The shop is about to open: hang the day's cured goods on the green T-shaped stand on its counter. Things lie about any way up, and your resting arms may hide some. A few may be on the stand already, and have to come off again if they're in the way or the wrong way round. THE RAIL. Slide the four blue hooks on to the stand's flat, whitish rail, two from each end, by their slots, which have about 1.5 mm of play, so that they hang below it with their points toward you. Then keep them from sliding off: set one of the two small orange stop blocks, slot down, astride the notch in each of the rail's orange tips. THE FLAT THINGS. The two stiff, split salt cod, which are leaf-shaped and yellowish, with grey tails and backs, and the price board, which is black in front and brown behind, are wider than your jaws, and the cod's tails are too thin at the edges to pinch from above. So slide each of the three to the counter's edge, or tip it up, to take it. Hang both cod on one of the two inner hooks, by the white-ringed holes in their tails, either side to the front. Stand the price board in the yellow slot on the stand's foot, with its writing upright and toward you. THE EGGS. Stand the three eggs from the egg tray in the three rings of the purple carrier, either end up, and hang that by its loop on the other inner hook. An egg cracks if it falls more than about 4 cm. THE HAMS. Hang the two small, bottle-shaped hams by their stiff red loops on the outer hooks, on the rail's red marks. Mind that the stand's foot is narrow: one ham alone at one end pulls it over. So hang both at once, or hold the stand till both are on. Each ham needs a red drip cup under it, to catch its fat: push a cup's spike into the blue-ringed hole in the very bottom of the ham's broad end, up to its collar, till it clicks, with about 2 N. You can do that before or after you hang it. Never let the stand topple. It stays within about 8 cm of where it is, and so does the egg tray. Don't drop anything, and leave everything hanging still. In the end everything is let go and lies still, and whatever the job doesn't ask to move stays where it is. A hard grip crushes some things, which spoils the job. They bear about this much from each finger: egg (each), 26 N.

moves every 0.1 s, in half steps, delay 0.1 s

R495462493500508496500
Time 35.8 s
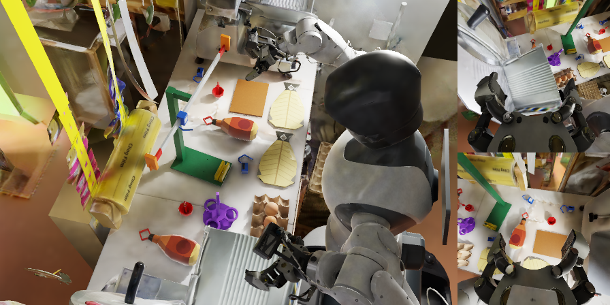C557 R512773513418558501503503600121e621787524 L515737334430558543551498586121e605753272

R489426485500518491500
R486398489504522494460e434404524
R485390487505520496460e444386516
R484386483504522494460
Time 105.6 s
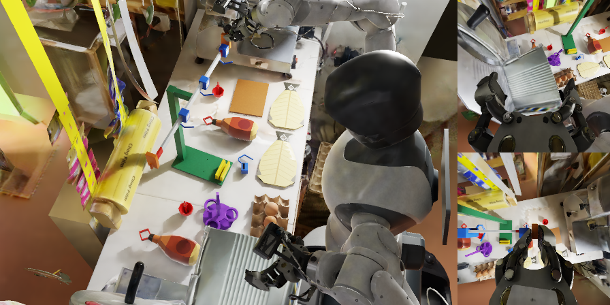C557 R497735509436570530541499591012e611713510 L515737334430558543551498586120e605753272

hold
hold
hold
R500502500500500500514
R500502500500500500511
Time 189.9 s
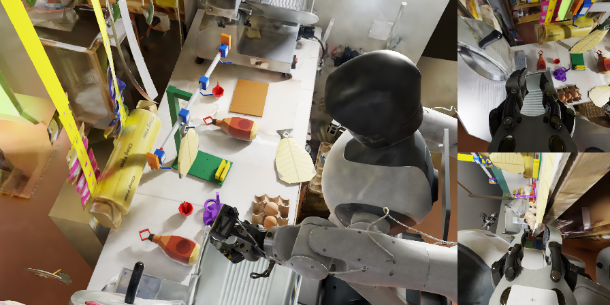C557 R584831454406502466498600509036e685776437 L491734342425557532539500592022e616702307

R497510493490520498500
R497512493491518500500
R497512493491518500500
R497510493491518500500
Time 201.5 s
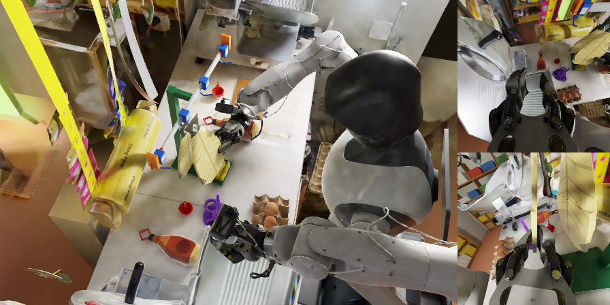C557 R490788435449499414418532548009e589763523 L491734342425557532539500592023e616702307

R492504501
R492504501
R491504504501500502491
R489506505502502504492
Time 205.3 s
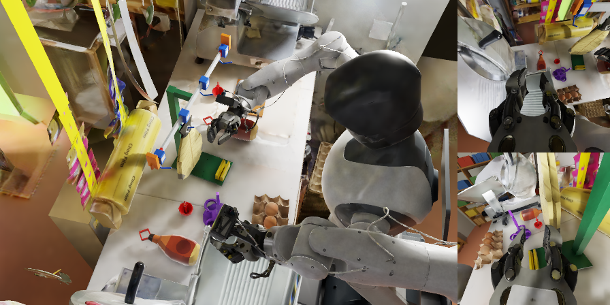C557 R487792448446500416417520553037e591765524 L491734342425557532539500592023e616702307

R509502511
R507502512
R506500508
R504500505
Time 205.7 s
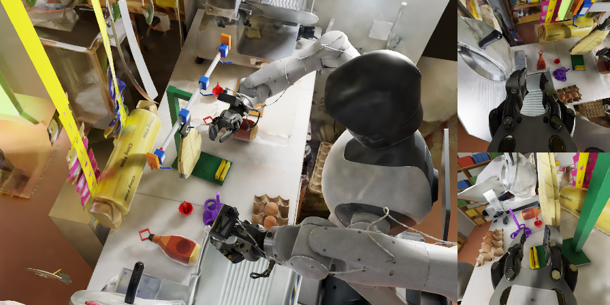C557 R488792450446500416417520553037e593765524 L491734342425557532539500592023e616702307

hold
hold
hold
hold
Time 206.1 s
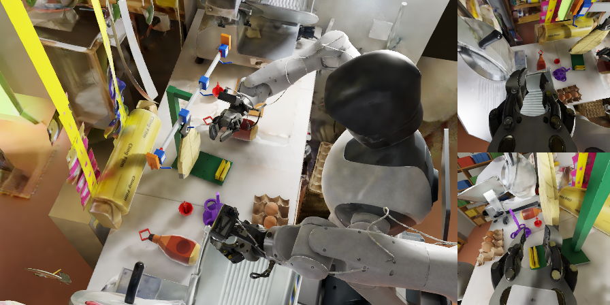C557 R489792450446499416417520553037e593765525 L491734342425557532539500592023e616702307

hold
hold
L501504513498508496500e491498495
L508514542496526486500e464494478
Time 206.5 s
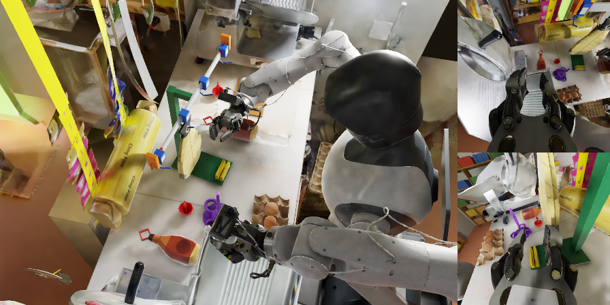C557 R489792450446500416417520553037e593765525 L491735342425558533540500592023e615701306

L519526573491548475500e428492459
L528532579490566472500e400498445
L532530564488574472500e385508441
L528524534488570477500e384522444
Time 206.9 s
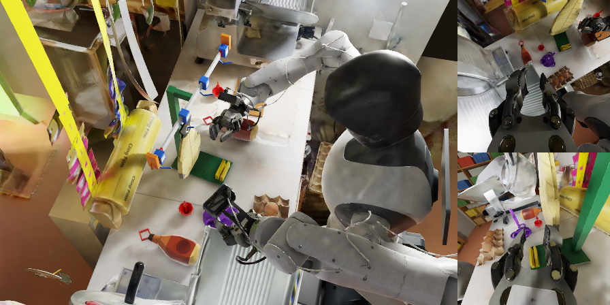C557 R489792450446500416417520553037e593765525 L497740356454572552572496569023e601701298

L514520507492560486500e395532450
L500516489495546493500e418534462
L495510489498526496500e448524477
L496504495499508498500e479510492
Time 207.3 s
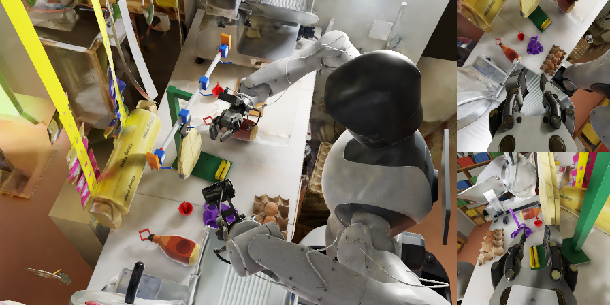C557 R489792450446500416417520553037e593765525 L501744357483579559593492537023e583706289

hold
hold
hold
hold
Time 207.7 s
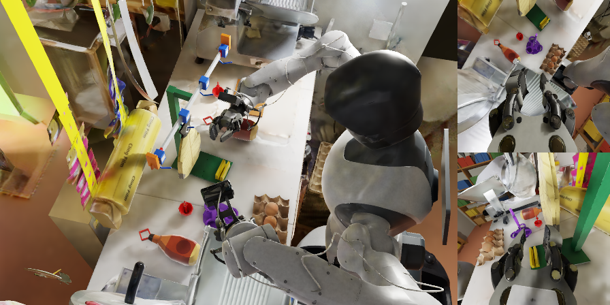C557 R489792450446500416417520553037e593765525 L500745356485579559593492535023e580708288

hold
hold
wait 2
L501504506496500500500e496494506
L501520523486500497500e490478522
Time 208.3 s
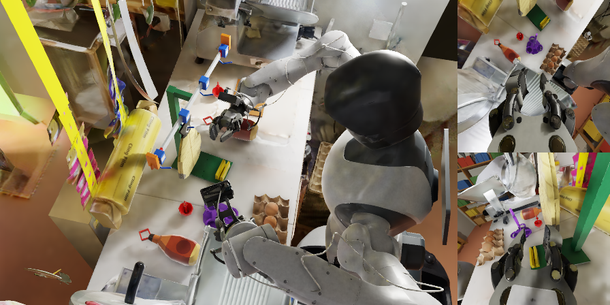C557 R489792450446500416417520553037e593765525 L500745356485579559593492535023e580707289

L507546545470502496500e480458548
L516578567456508495500e466444572
L528606584446514495500e450440596
L543634593441520495500e434444614
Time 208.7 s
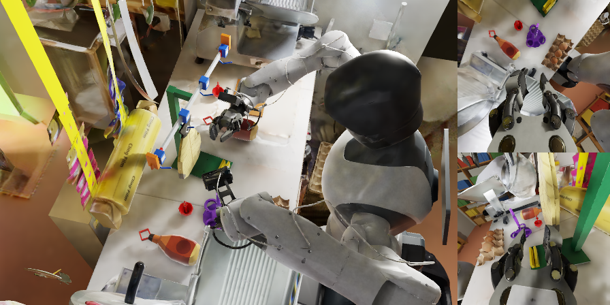C557 R489792450446500416417520553037e593765525 L501756366487591538594499535023e574699300

L563656595440530493500e421458628
L584668588444538492500e413476636
L603668575450544491500e413496636
L617656558460546489500e422514626
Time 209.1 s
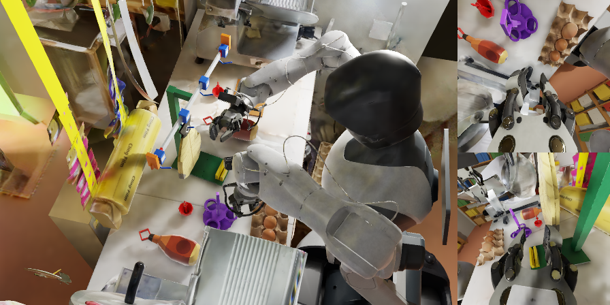C557 R489792450446500416417520553037e593765525 L513786384493600501599507514023e560692325

L617630543471544489500e435524607
L599598527480536489500e453526582
L567558512490524491500e471518550
L530524504496510495500e488508518
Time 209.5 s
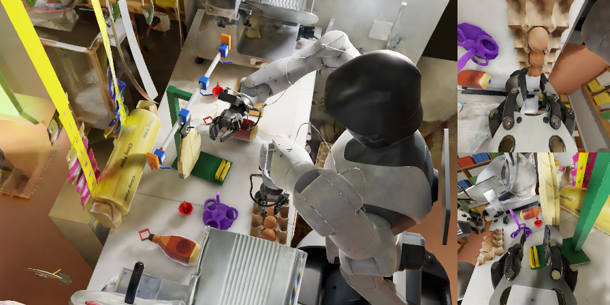C557 R489792450446500416417520553037e593765525 L533809393496599484599501486023e548695344

L509506500
hold
hold
hold
L498512496500500500529
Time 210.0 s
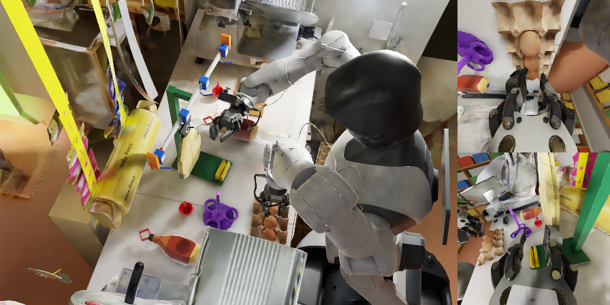C557 R489792450446500416417520553037e593765525 L535811393497599483599500483023e546696346

L496524495500500500529
L497530493500500500518
L497530493
L497524493
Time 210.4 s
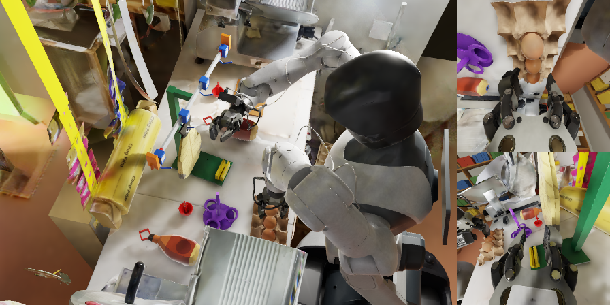C557 R489792450446500416417520553037e593765525 L534815393496599484599501483051e545697348

L499526492
L501528493
L503530492
L501528493
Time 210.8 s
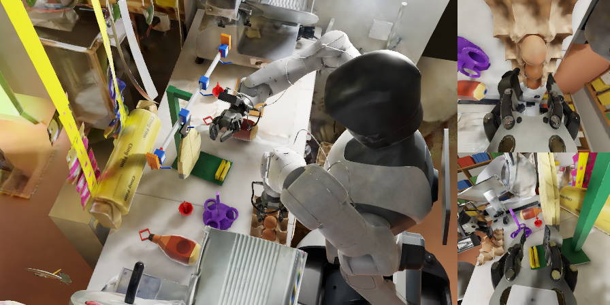C557 R489792450446500416417520553037e593765525 L534820392496599484599501483051e542699350

L502526490
L501516493498500501495
L503506497498500501495
L502502499500500500490
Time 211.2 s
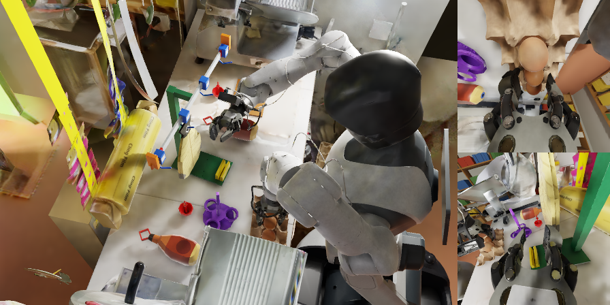C557 R489792450446500416417520553037e593765525 L533824391496599483599501483047e541701352

L504500498500500500490
L504500498499500498490
L502500499499500498490
L500500500500500500490
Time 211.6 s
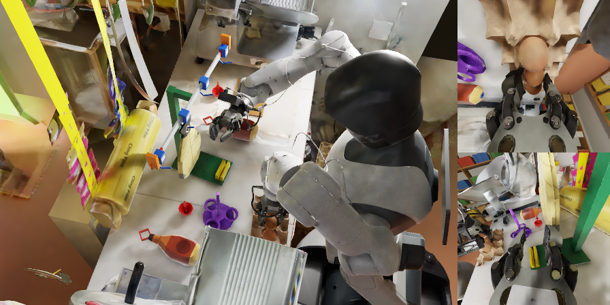C557 R489792450446500416417520553037e593765525 L534824391496599483599501483037e541701352

L500500500500500500495
L500500500500500500495
L500500500500500500495
L500500500500500500505
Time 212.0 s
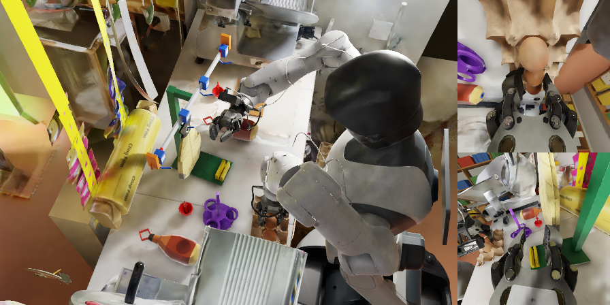C557 R489792450446500416417520553037e593765525 L534824391496598483599501483037e541701352

L501482502
L501464506
L498454512
L497454512
L498454512
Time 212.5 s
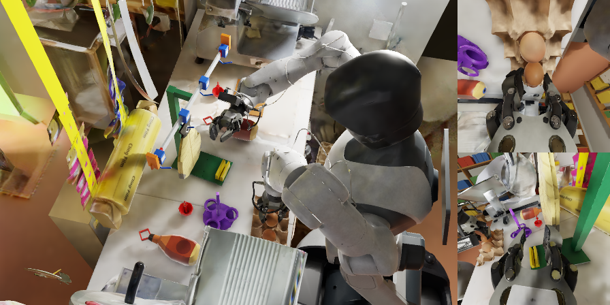C557 R489792450446500416417520553037e593765525 L534818391497598482599500484037e544698349

L498454512
L498470510
L498488505
hold
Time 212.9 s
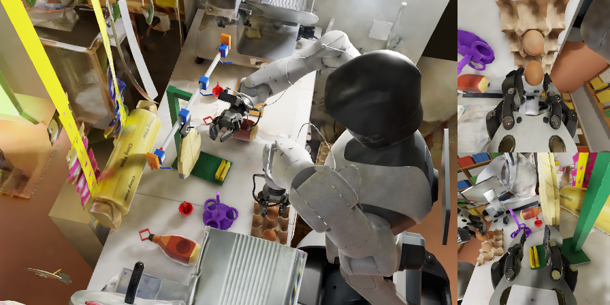C557 R489792450446500416417520553037e594764525 L534811393496598483599501484037e547696346

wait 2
R514502527505508496500
R528502553509516490500
R532498563509520490500
R532494563509520492500
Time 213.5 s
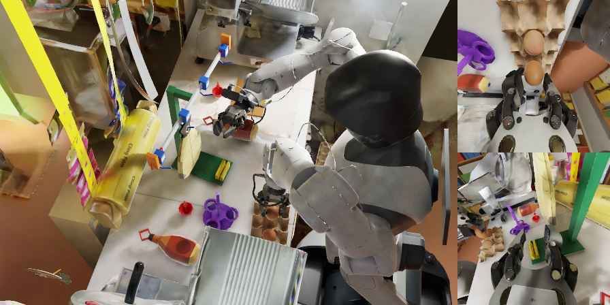C557 R492793457441506420422521559037e601763527 L534811393496598483599501484037e547696346

R533494566509520490500
R531492565507520491500
R530492563509520492500
R531492565511520491500
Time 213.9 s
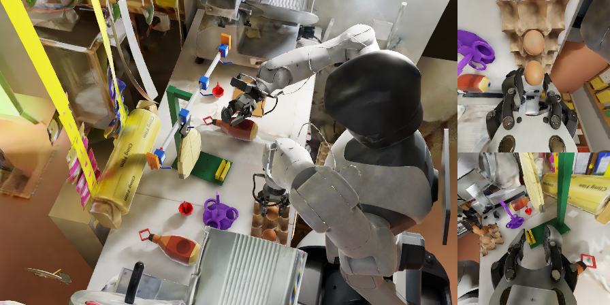C557 R499793469431517429433522571037e617762529 L534811393496599483599501484037e547696346

R528488564509518492500
R526484565509520492500
R528482569509520492500
R528482564508518494500
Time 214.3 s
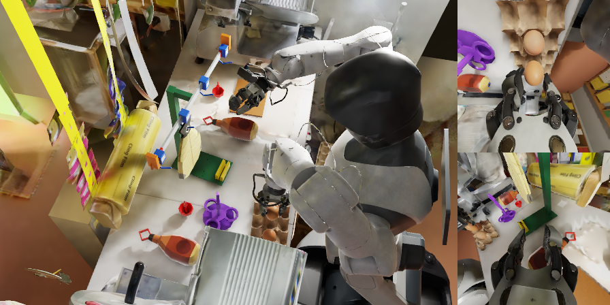C557 R505792482424528441445522581037e630763528 L534811393496598483599501484037e547696346

R526482565509520492500
R529482566509520490500
R525478563508520494500
R526480565510520493500
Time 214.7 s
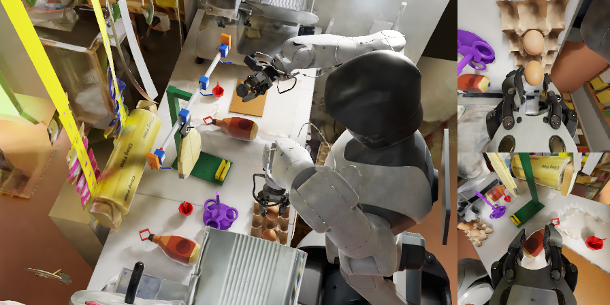C557 R510790495420538454458519589037e640766525 L534811393496598483599501484037e547696346

R529480566511520491500
R525478563509520492500
R525478561508518492500
R526478565509518490500
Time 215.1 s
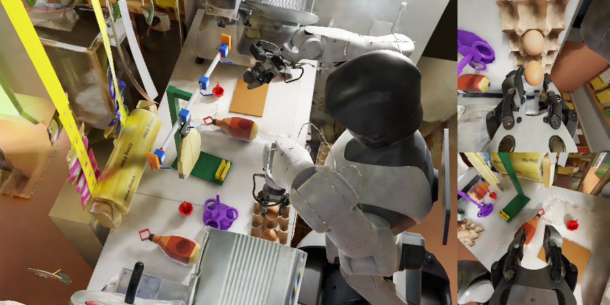C557 R516788508418547469472515595037e646768523 L534811393496598483599501484037e547696346

R522478567509520492500
R521474567509520492500
R522476567511518491500
R518474562510516493500
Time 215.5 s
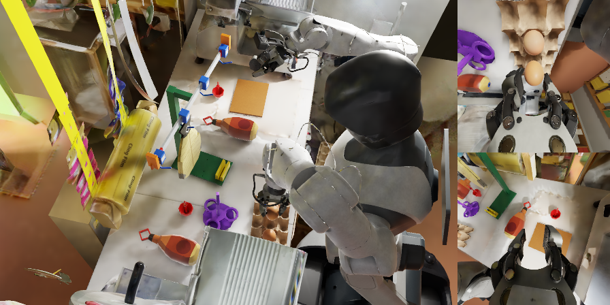C557 R521785521419556483486510599037e648768522 L534811393496598483599501484037e547696346

R512484538507512495500
R507484532505510496500
R507484532507508495500
R505484533507508497500
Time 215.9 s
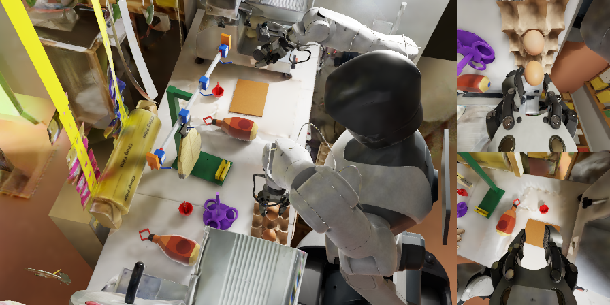C557 R524782530421561493495506600037e648768522 L534811393496598483599501484037e547696346

R504486524506506498500
R504488520504504498500
R501488517504504498500
R502492514
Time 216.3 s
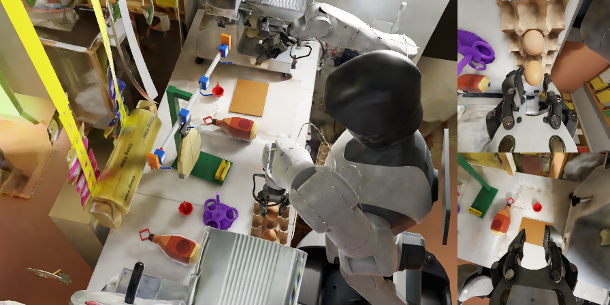C557 R525780534423563498499502600037e647768523 L534811393496598483599501484037e547696346

R501492513502504499500
R502492514
R501490513504504498500
R500492511
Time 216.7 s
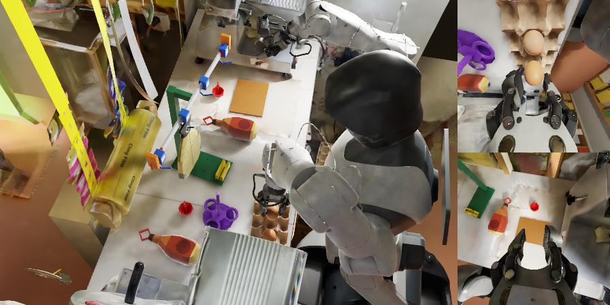C557 R526780537423564501501501600037e647768523 L534811393496598483599501484037e547696346

R500494504
R499496503
R499496503
R499496503
R499496503
hold
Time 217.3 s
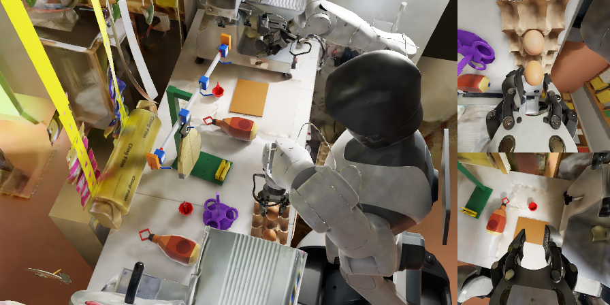C557 R526779537424565502502500600037e646767523 L534811393496598483599501484037e547696346

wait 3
L490494513e496502502
L467474540503502501500e485510505
L439448575508504503500e474518509
L423430593511504504500e466526513
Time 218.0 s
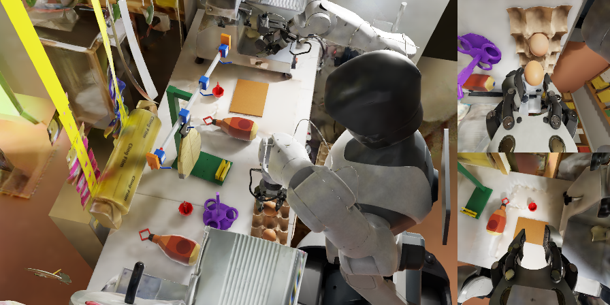C557 R526779538424564502502500600037e646767523 L530807398496599484598501482037e545697347

L417424589512502503500e464528513
L428434571510500502500e468526512
L451458543507498501500e478518510
L480484520e492508506
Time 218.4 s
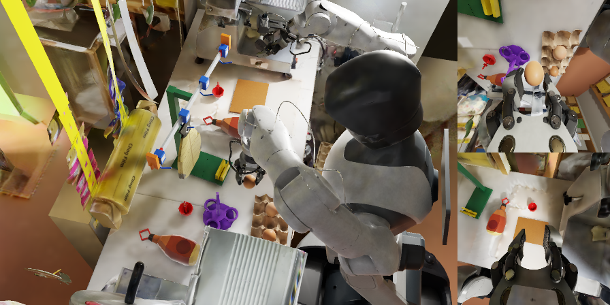C557 R526779538424564502502500600037e646767523 L515793413493599490598505481037e539702349

L495498504
hold
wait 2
L484512503497502499500e493508514
L448538501491506500500e478528536
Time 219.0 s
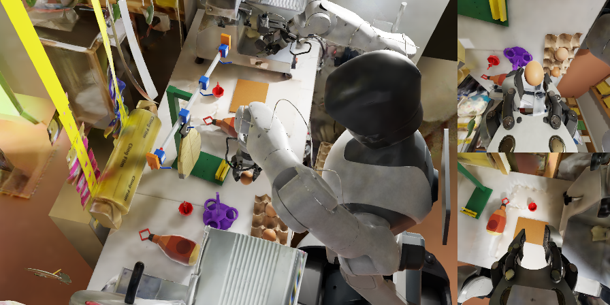C557 R526779538424564502502500600037e646767523 L513792414494599490598504480037e537705352

L409572496482512504500e463552560
L388596488476516504500e457574576
L392600482472518501500e462582578
L412586479475518502500e472576565
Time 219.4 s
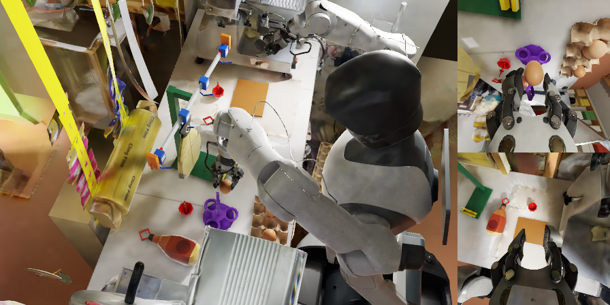C557 R526779538424564502502500600037e646767523 L495806412490597478595503469037e532713361

L446558486482512504500e483552542
L481526495494504501500e493524518
L496506500
hold
